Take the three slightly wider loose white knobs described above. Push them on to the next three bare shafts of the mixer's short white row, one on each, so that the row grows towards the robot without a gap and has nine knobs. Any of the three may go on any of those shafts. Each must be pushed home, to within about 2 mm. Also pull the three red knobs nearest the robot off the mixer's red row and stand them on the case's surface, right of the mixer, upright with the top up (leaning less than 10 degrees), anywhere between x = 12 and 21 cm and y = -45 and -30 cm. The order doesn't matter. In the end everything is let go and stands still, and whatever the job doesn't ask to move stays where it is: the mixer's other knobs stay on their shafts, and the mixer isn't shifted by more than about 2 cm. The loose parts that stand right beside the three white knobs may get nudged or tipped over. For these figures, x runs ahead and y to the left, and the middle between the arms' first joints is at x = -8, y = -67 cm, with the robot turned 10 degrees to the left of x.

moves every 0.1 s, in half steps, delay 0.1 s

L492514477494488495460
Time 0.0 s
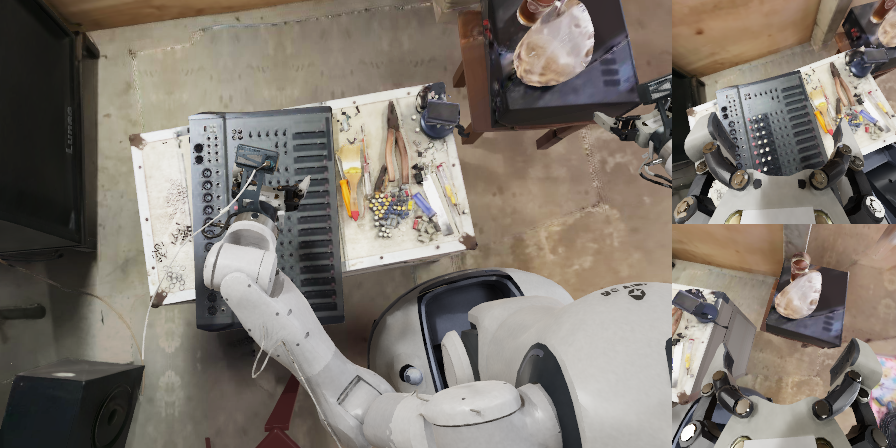C583 R637759348473557577594498535127e674756229 L470751310512558580599500485121e510739201

L481528454486474492460
L479538440483468490460e512500449
L479538440483470490460e509496447
L479540437481470491460
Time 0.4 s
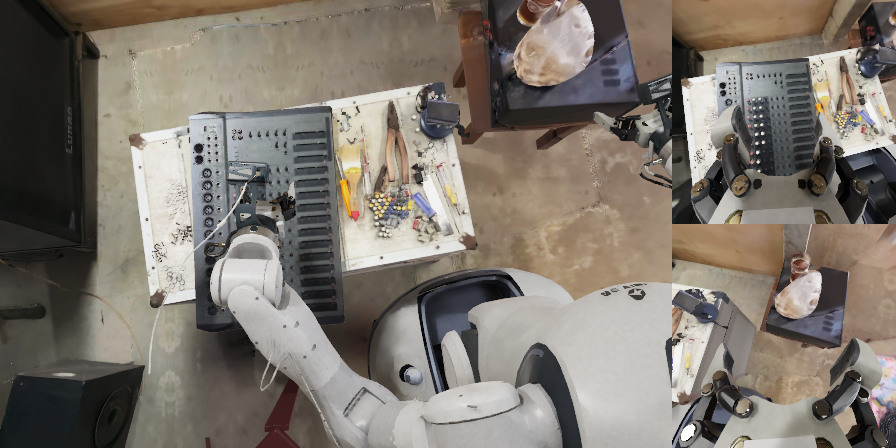C583 R637759348473557577594498535127e674756229 L465759299500567574599492507062e513740195

L480538439483468490460
L482536440483468490464
L479536440483470490477e502490460
L479536440484470491490e494484454
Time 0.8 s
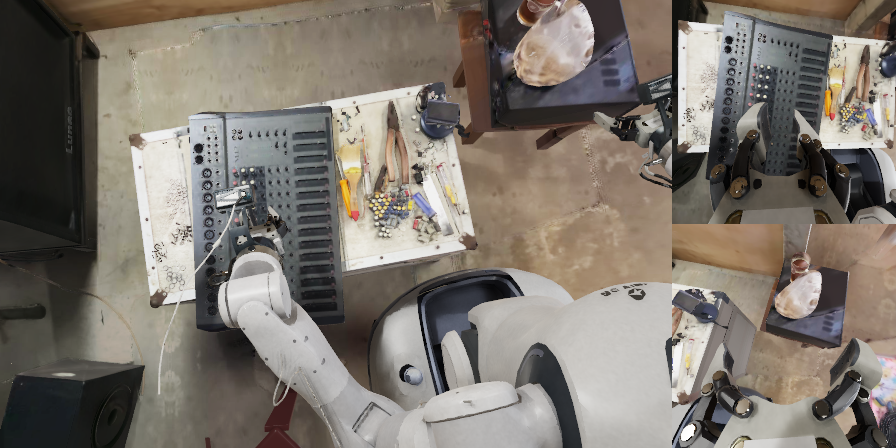C583 R637759348473557577594498535127e674756229 L461766287489576564594487531019e515739189

L479540437481470491500
L482540440483470490500
L479536440483470490500
L480536439483468490500e488482469
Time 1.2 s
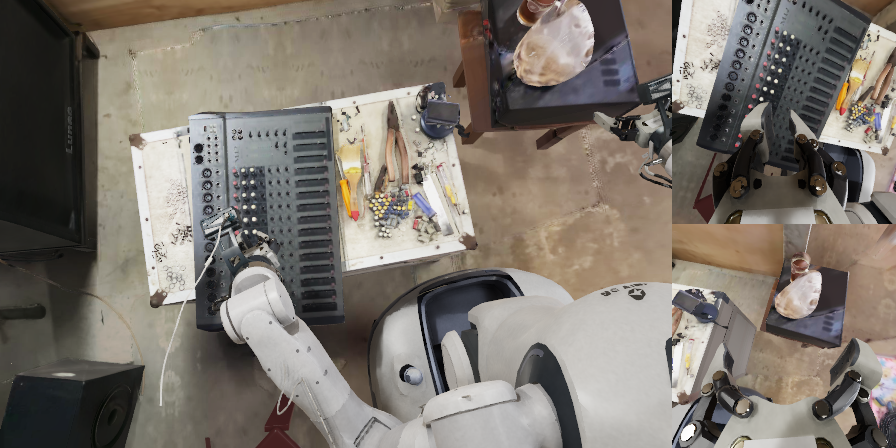C583 R637759348473557577594498535127e674756229 L457773276483583553586486550018e515738184

L479536440483468490500e482476464
L480542436480470490500
L480540439481470489500
L480538439483470490500e483482480
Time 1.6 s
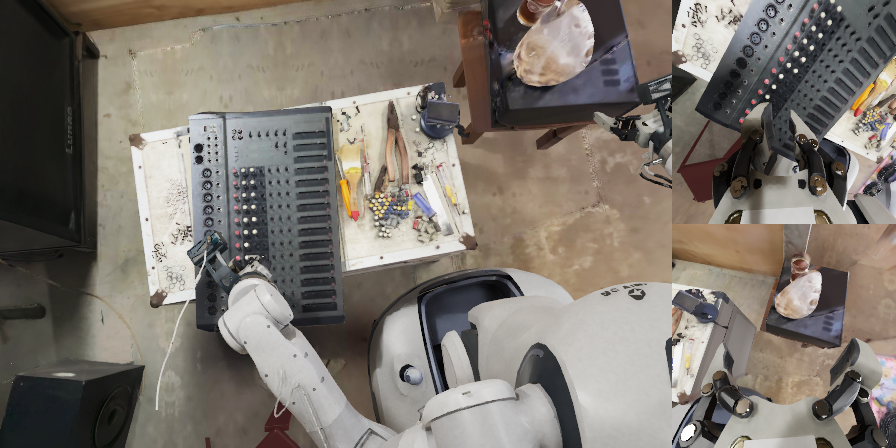C583 R637759348473557577594498535127e674756229 L453781263479591536568488572018e512734179

L479538440483468490500e475474477
L480540436480470490500
L482540437481470489500
L481538444483470490500e474478488
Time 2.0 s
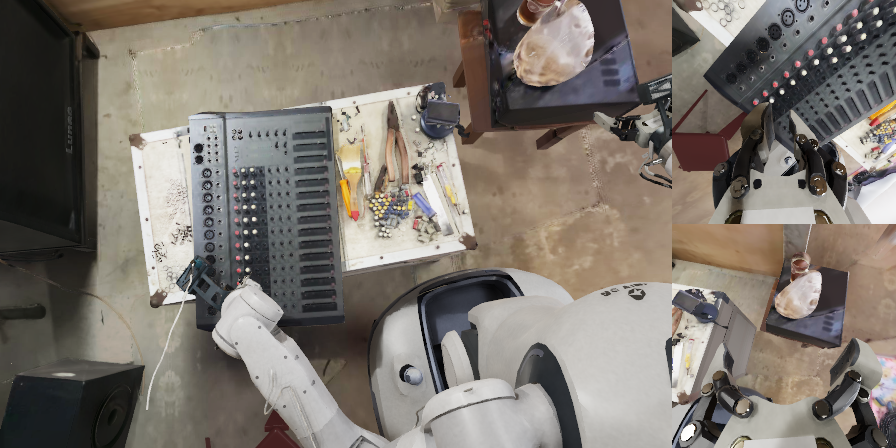C583 R637759348473557577594498535127e674756229 L449788252479596521552493585018e509732177

L483532455486474492500e468472486
L487528461486482495500
L493530475491488496500
L497528488495492496500e481484496
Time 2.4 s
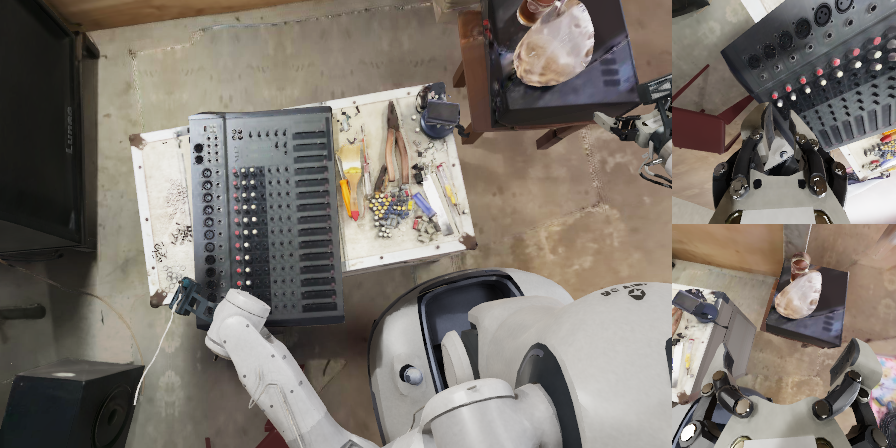C583 R637759348473557577594498535127e674756229 L446793244482598510539498592018e505728176

L498524496497494498500e478480493
L497520488494496498500
L501520491497496498500
L498516496498496499500
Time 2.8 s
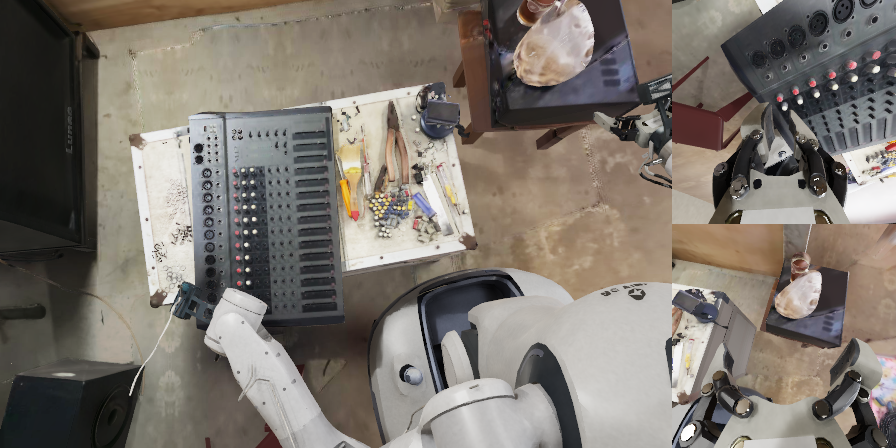C583 R637759348473557577594498535127e674756229 L446798243483598507535499594018e502726176

L500514500498496499500e482484497
L498514499e479480495
L497512490494498501500
L500510493
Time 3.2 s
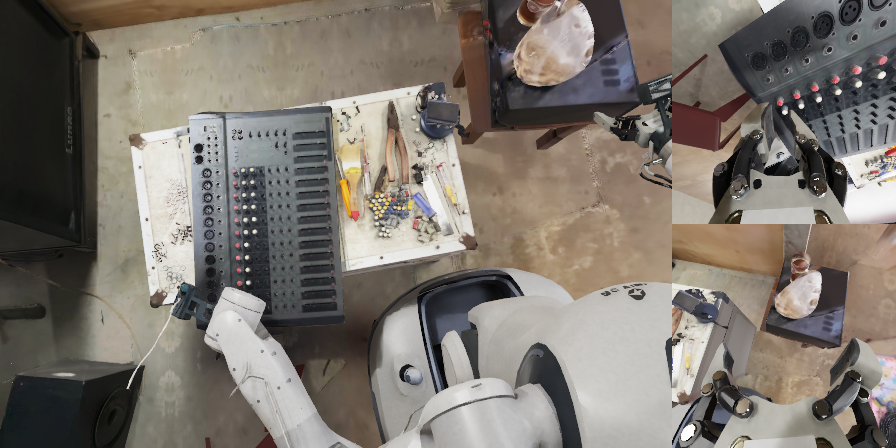C583 R637759348473557577594498535127e674756229 L446800243483598505532500595018e501725176

hold
hold
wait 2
L504512501
L504522501501500498500
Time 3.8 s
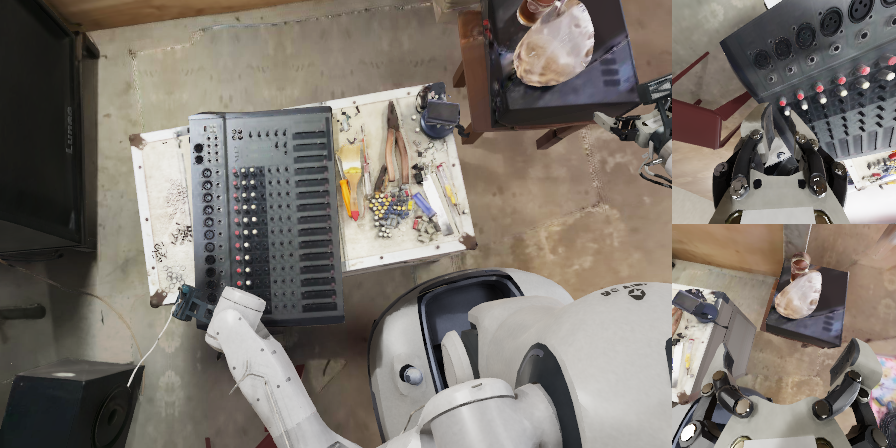C583 R637759348473557577594498535127e674756229 L446802243483598505532501595018e501725177

L507526500
L504516501
L504514501e495494496
L502514501e494492498
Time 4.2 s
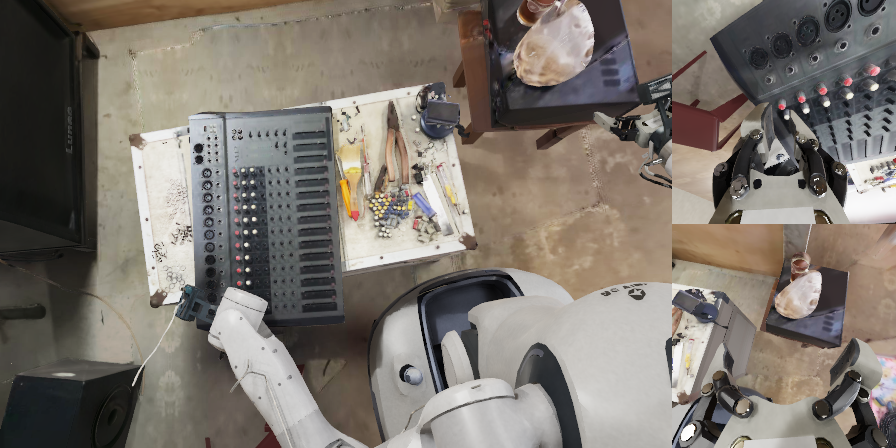C583 R637759348473557577594498535127e674756229 L447805243484599506532499595018e501726177

L499516494
L501518496
L503516500
L503514502
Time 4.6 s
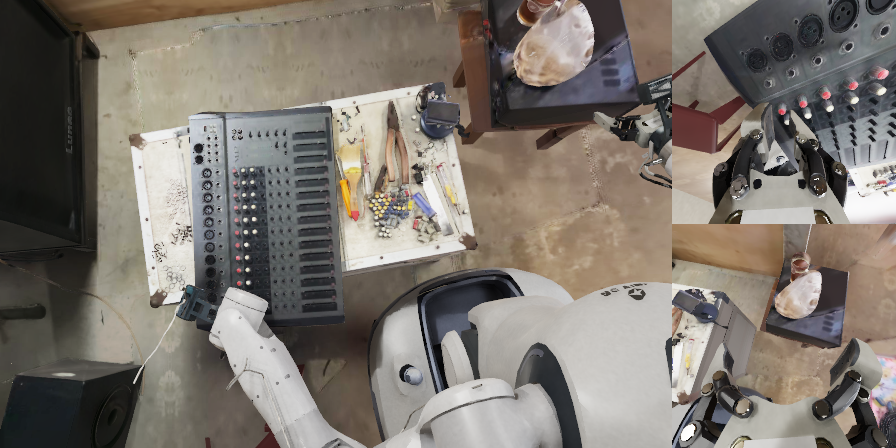C583 R637759348473557577594498535127e674756229 L446808243484599505532500595018e501725177

L502508501
hold
hold
hold
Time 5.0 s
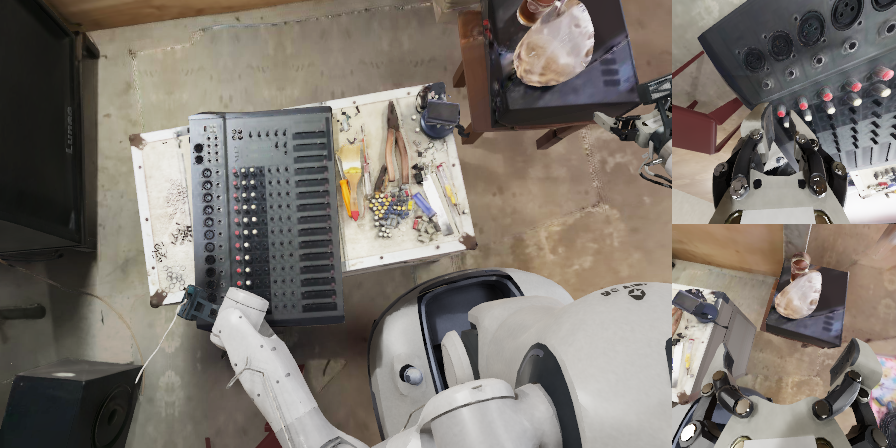C583 R637759348473557577594498535127e674756229 L447809243484599505532500595018e501726178

L500500500503500500482
L500500500503500500482
L501500498501500498492
L501500498500500500493
